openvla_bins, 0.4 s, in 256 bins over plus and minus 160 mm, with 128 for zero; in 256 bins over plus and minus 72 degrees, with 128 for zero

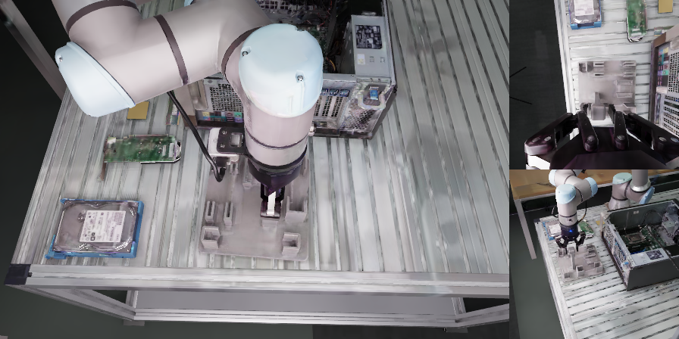R 29 45 610, 1 46 89, 9 -88 46, 48. Camera 700, 0 -46 -89

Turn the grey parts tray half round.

128 123 117 128 128 128 251
